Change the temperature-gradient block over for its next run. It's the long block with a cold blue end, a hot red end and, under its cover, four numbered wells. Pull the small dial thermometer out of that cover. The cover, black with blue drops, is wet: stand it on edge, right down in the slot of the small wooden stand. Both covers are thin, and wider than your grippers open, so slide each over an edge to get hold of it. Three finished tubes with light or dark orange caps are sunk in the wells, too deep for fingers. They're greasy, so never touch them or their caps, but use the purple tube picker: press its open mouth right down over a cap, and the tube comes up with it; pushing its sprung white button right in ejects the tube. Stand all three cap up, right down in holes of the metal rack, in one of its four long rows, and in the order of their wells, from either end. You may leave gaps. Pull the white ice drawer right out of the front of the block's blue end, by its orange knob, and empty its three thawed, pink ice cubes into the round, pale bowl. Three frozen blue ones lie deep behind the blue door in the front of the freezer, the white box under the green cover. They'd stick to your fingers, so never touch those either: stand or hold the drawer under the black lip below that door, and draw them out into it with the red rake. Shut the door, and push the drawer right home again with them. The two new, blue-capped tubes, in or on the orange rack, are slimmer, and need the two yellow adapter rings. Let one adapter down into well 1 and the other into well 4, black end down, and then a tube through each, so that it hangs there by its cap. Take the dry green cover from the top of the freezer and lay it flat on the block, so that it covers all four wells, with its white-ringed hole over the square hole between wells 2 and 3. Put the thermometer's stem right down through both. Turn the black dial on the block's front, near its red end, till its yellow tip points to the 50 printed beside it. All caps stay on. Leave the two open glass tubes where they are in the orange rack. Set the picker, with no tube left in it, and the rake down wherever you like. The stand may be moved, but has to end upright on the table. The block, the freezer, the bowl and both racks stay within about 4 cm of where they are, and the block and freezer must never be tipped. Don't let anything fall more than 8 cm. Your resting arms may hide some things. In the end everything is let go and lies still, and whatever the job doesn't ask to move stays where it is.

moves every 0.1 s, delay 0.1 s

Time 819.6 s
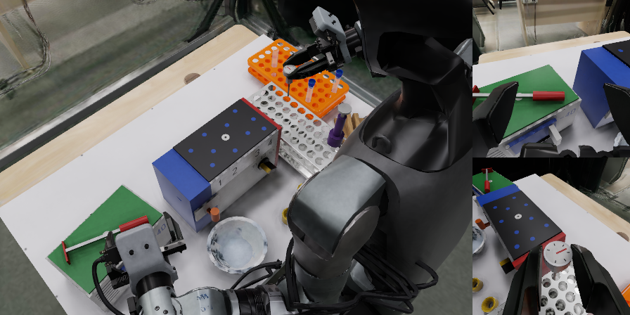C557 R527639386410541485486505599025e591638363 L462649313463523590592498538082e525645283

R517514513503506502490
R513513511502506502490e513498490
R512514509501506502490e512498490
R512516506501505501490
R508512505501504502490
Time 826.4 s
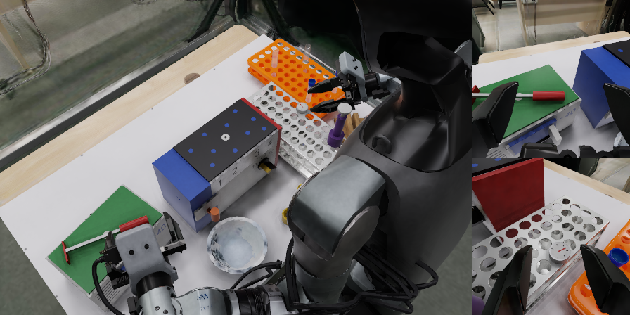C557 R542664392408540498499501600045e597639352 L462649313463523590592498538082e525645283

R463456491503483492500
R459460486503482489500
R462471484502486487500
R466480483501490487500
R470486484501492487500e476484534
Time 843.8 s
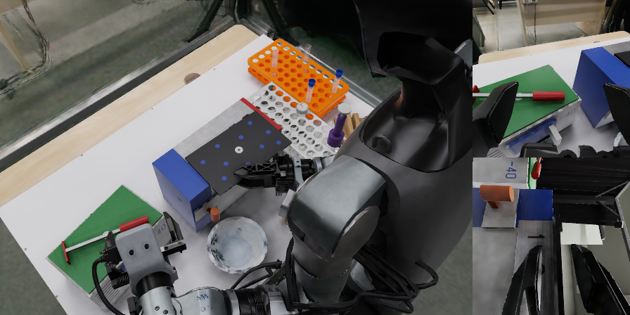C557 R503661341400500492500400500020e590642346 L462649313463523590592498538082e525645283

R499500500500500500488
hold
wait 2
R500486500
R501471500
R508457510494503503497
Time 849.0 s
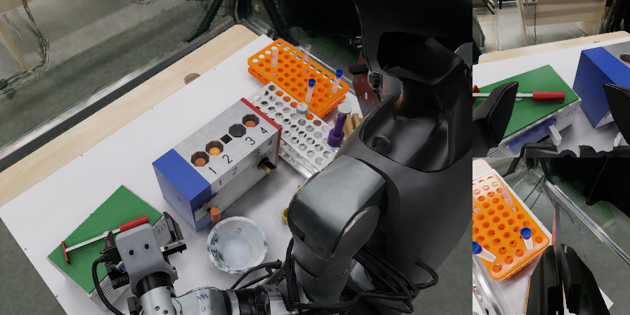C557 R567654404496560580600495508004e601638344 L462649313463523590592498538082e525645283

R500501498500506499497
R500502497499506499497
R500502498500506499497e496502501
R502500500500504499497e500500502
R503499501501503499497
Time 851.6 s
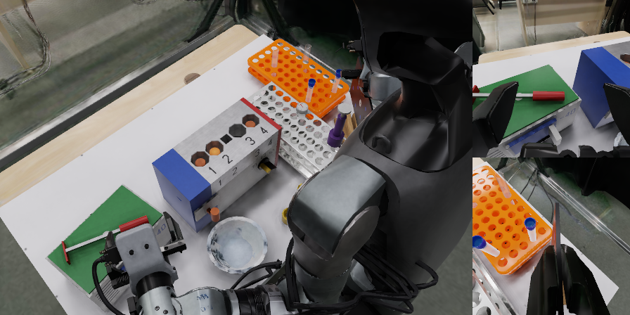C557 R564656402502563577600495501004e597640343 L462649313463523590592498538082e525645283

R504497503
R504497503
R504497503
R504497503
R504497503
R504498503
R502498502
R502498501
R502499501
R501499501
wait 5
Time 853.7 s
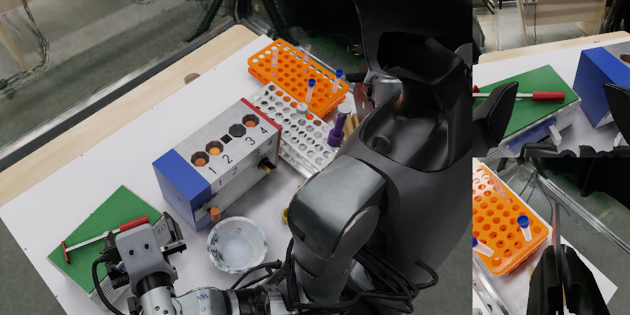C557 R567657401502561579600497500004e600639340 L462649313463523590592498538082e525645283

R499507499503499503497
R501509498
R501509499
R499509499501501500497
R500509499
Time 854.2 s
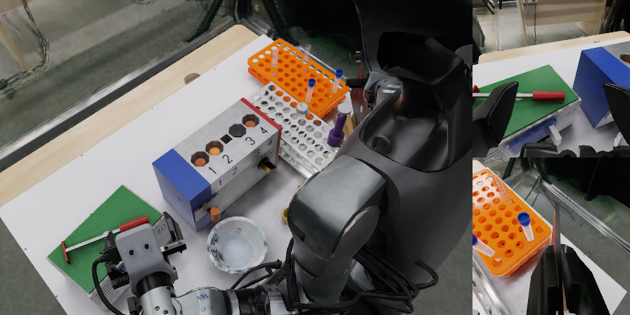C557 R567660401499558582600500501004e603637336 L462649313463523590592498538082e525645283

R501509498501500500497e504497498
R501506498e505497500
R501503499
hold
hold
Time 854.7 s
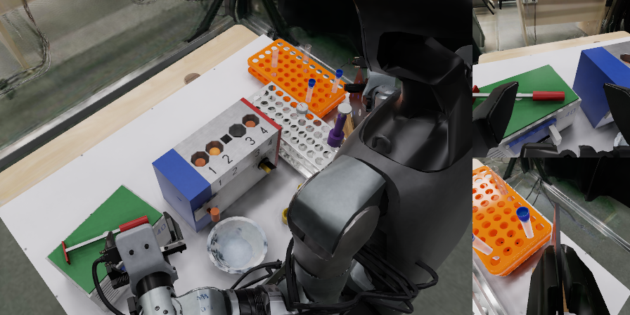C557 R567662401499557582600500501004e604636336 L462649313463523590592498538082e525645283

hold
R501504499
R500506499
R500508500
R500508500
R500508501499500500497
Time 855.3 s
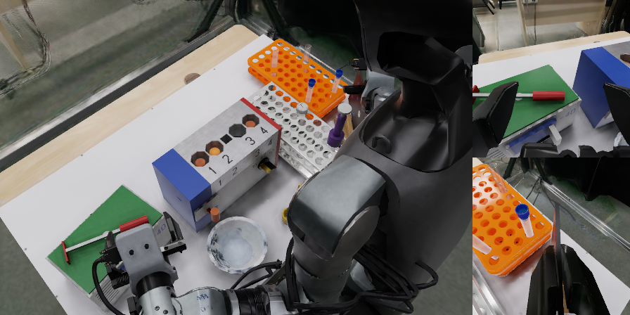C557 R566664401499557582600501501004e603636336 L462649313463523590592498538082e525645283

R500508501498500500497
R500508501497500500497
R501508502
R500508501
R501508500
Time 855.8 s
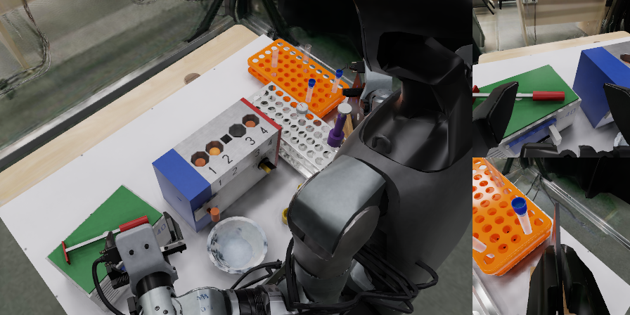C557 R567667401499559581600500501004e603637336 L462649313463523590592498538082e525645283

R500507500
R499509499
R500500500500500500497
R500500500
hold
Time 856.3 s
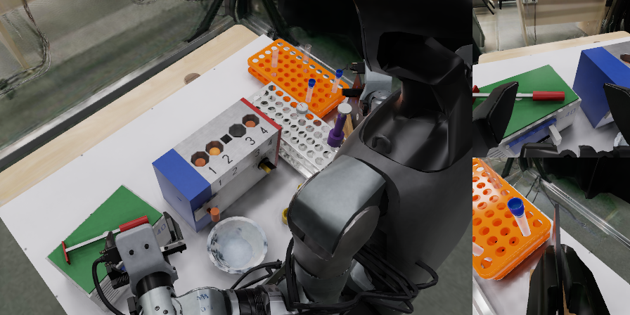C557 R567668402499558582600501500004e603637336 L462649313463523590592498538082e525645283

hold
hold
R500501500500500500527
R500501500500500500527
R500500500500500500519
hold
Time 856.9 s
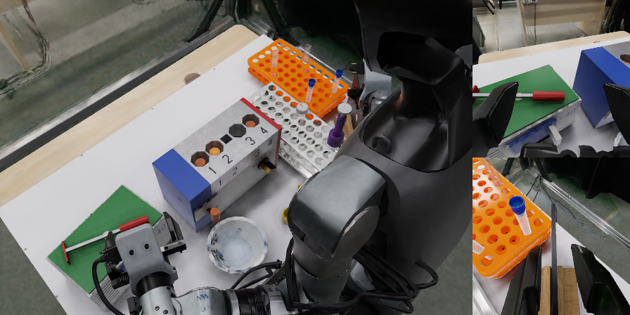C557 R567668402499558582600501501028e603637336 L462649313463523590592498538082e525645283

hold
hold
hold
R501486500
R502471501
R500466503501495501500
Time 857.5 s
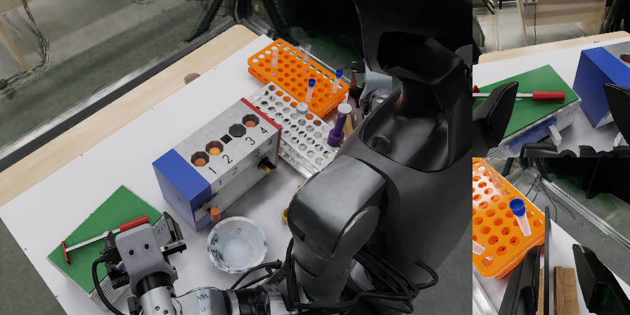C557 R567666402499558582600501501029e603637337 L462649313463523590592498538082e525645283

R497471503501490502500
R495479503502485502500
R492484503502481502500
R491485503503479503500
R490485504503479503500
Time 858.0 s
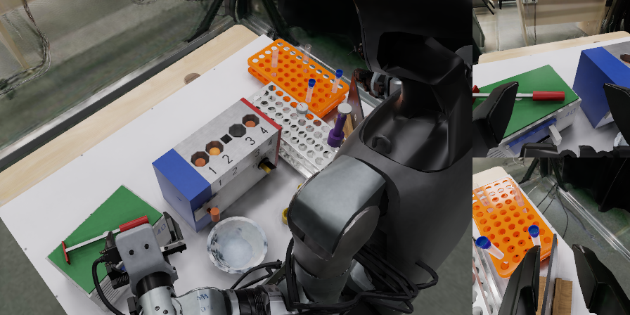C557 R566655404482555582598502520029e610633341 L462649313463523590592498538082e525645283

R491484505503479503500
R491483506503479504500
R492483505503480504500
R493483507503481503500
R493483507504480503500
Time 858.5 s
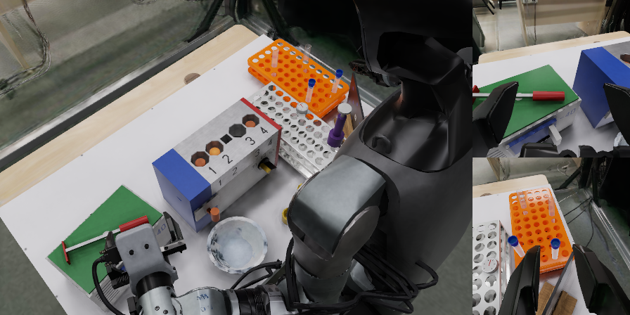C557 R562648404453551572585505552029e618624345 L462649313463523590592498538082e525645283

R494483508504480503500
R494483508504481503500
R495482509505481502500
R496482509505481502500e505484515
R496482510505481502500
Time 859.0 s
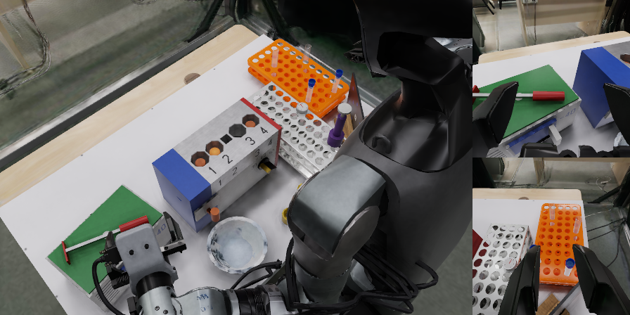C557 R558642405429545554563506577029e622618351 L462649313463523590592498538082e525645283

R496482510505481502500
R497483510505481502500
R497482510505481502500
R497482510505481502500
R500487509504488502500
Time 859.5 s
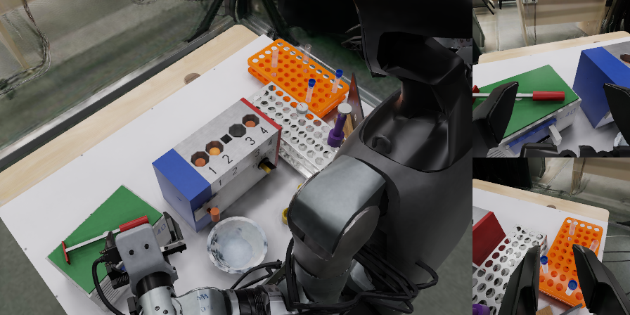C557 R555636406413540530534505594029e622613358 L462649313463523590592498538082e525645283

R503493508503496501500
R504497505
R503496505
R503496506
R503496506
R503497506
R503497506
R503496506
R503496506
R503496506
R503496506
R503496506
R503496506
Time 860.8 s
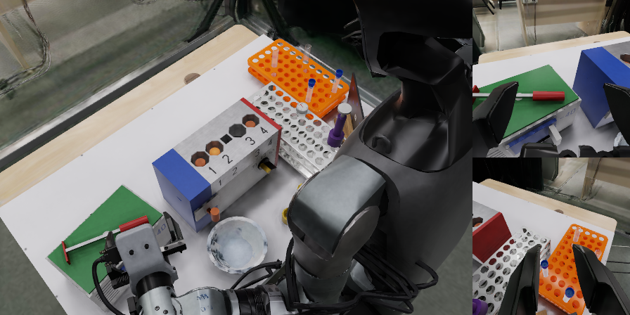C557 R555634407411539523527504596029e621613361 L462649313463523590592498538082e525645283

R503496505
R502497503
R501498502
hold
hold
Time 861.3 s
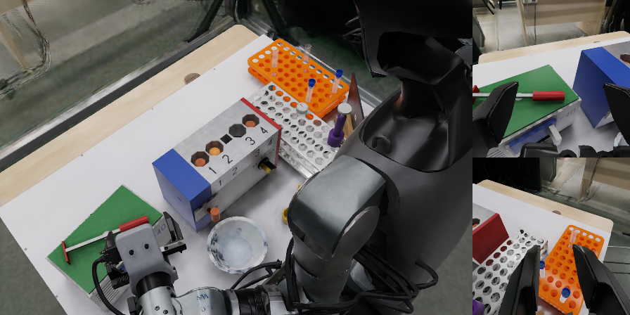C557 R555634409411538525528502596029e621613361 L462649314463523590592498538082e525645282

hold
L501501501498501500500e500499497
L505503504494504501500e501497490
L512507510488509502500e502493480
L522513516483514502500e504489472
L533519521482518501500e505484467
L544525522482521499500e505481467
L553528520484521495500e505479469
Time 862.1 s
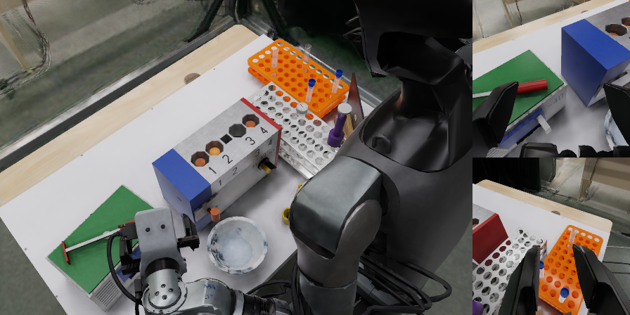C557 R555633409411538525528502596029e621612361 L470655318478543587597507521082e526641273

L556526515487519493500e504479473
L551522510491515492500e504482479
L537514506495510494500e503488487
L518506503498504497500e502495495
L506501501
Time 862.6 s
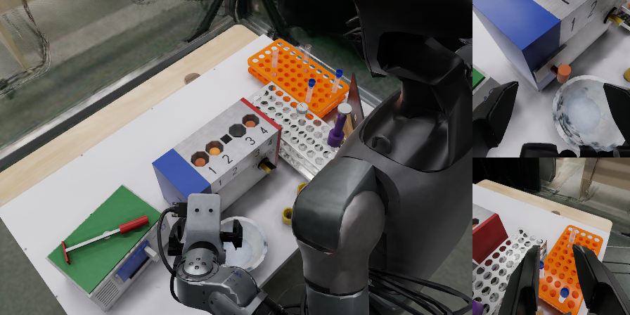C557 R555633409411538525528502596029e621612361 L489664323503559581600500497082e528633263

hold
hold
hold
L500501499500500500460
L500501499500500500460
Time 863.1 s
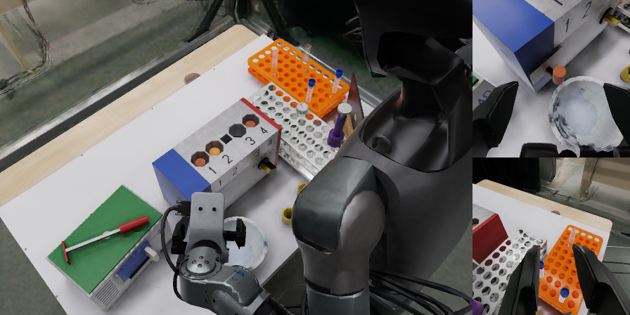C557 R555633409411538525528502596029e621612361 L490664324503559581600500496075e528633262

L500500499500500500461
L500501499500500500480
L500501499500500500492
hold
hold
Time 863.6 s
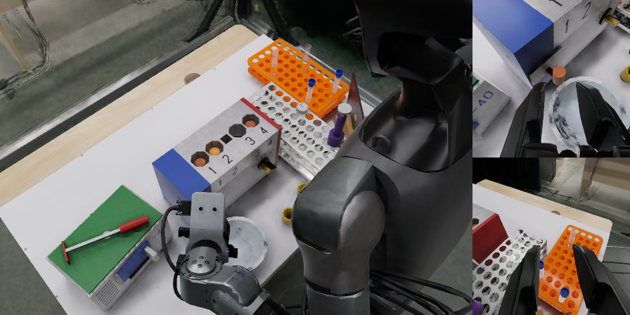C557 R555633409411538525528502596029e621612361 L490664324503558581600500496029e528633262

hold
L500508505
L500513510
L500515512
L501514510
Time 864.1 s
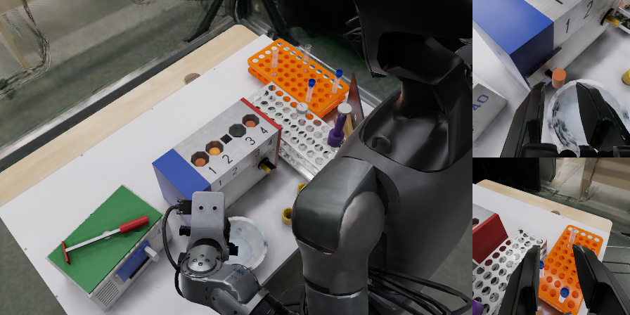C557 R555633409411538525528502596029e621612361 L490667326504558582600499496029e528634264

L500511509
L500509508
L500507506
L500506506
L499505507
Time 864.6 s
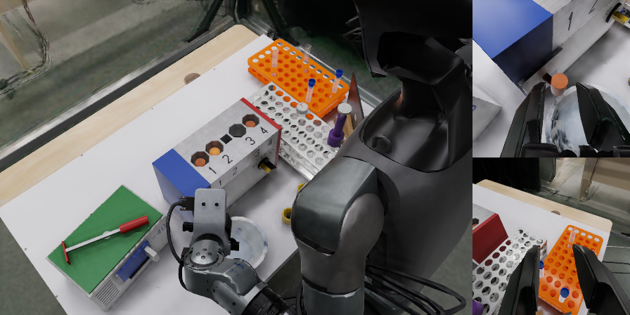C557 R555633409411538525528502596029e621612361 L490671329504558581600499496029e527636266

L499505507
L499505506
L500503504
L500502502
hold
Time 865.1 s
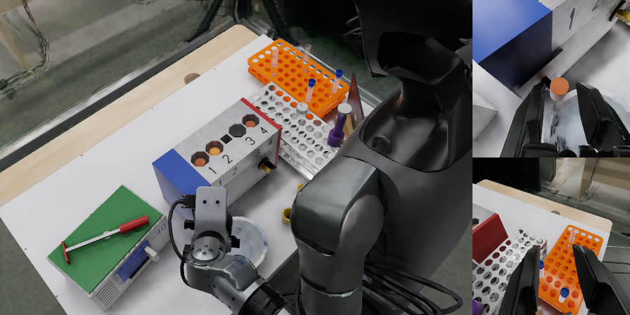C557 R555633409411538525528502596029e621612361 L491673331504558581600499496029e526637267

hold
L498499501
L498499501
hold
L499500501500500500472
L499500501500500500472
L500500500500500500485
L500500500500500500485
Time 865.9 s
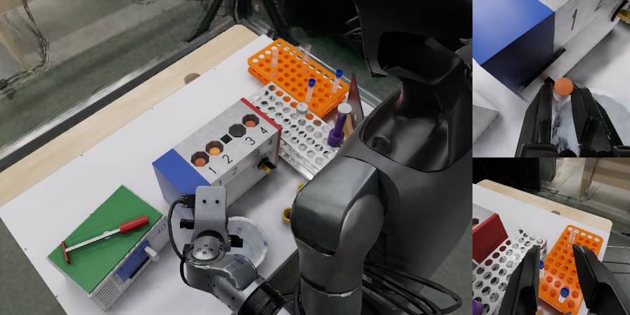C557 R555633409411538525528502596029e621612361 L490673331503558581600499497016e527637267

L500500500500500500485
L508499492
L515500484
L520499479
L520498479
L520498478
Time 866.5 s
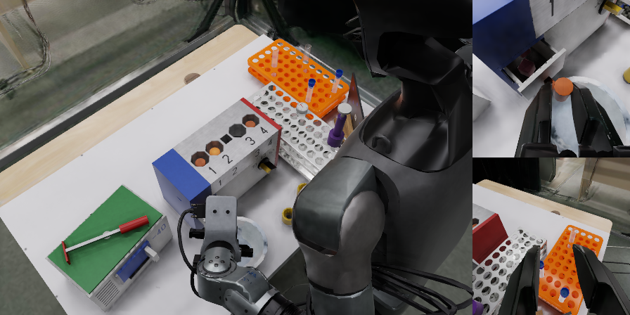C557 R555633409411538525528502596029e621612361 L495673326503558581600500497016e532634264

L519498479
L512498486
L510498489
L510498489
L511498488
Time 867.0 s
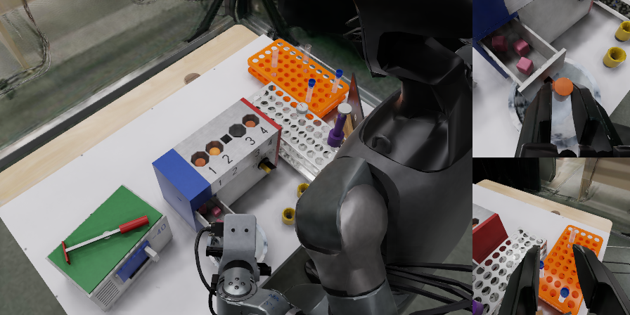C557 R555633409411538525528502596029e621612361 L502673319503558581600499497016e539629260

L507498492
L507494491
L510489488
L508489491
L503491499
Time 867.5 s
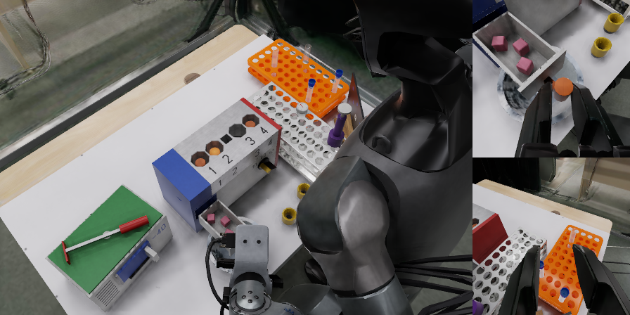C557 R555633409411538525528502596029e621612361 L507672314503560580600499497016e543625259

L499495502
L500497501
L500498500
L500498500
L500498500
L500498500
L500498500
hold
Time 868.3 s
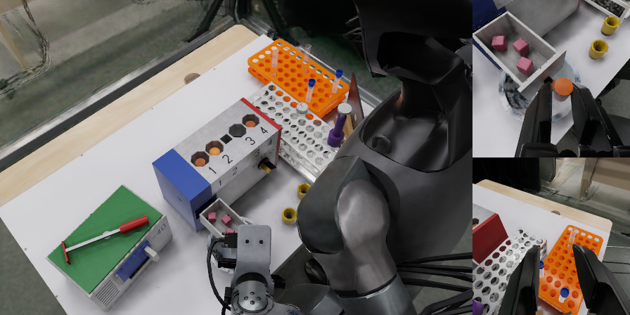C557 R555633409411538525528502596029e621612361 L507670314503559581600500496016e544624258

hold
hold
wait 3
L503499502502498493490
L506498504505495486490
L509495504506493480490
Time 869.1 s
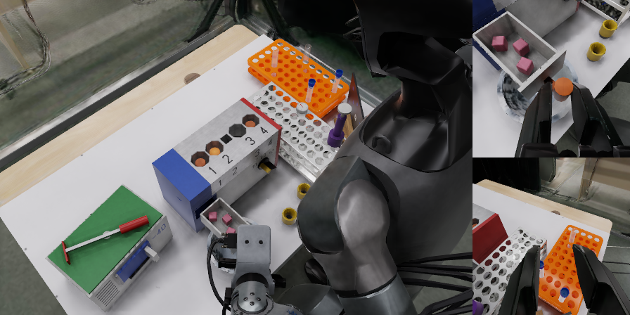C557 R555633409411538525528502596029e621612361 L507670314504557582600496497016e544623258

L510493503507492479490
L511491502507492479490
L512489501507492479490
L513490500507493479490
L514491500508493479490
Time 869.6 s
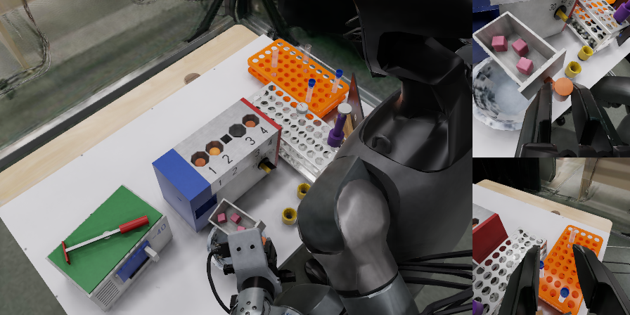C557 R555633409411538525528502596029e621612361 L512667315511545588594466506016e545623258

L514493499508493479490
L514496497507492478490
L513496497507492478490
L512496497507492478490
L511494497507493477490
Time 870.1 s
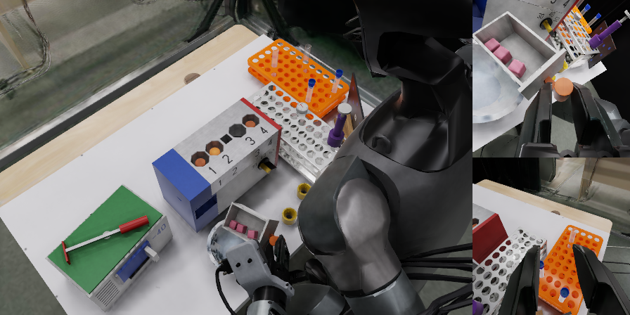C557 R555633409411538525528502596029e621612361 L517664314512531594579439510016e548622259

L510493497507493477490
L507491497507493477490
L505491497507493478490
L501491496507493478490
L498492496507492478490
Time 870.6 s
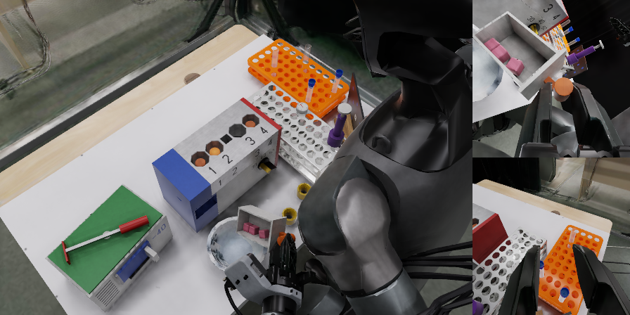C557 R555633409411538525528502596029e621612361 L520661313510516598555417509016e548622259

L494492496507492477490
L492493497508492478490
L490495496508493478490
L490496496508493478490e487504497
L489497495507493478490
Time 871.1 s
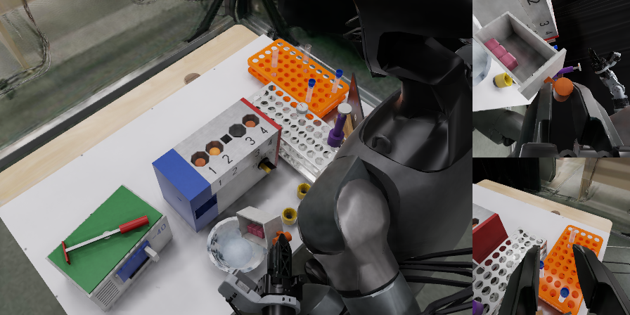C557 R555633409411538525528502596029e621612361 L517659311502503600526404503016e545623258

L489498496508492477490
L490500496508492477490
L490500495508492477490
L490501495507493477490
L490502495508493477490
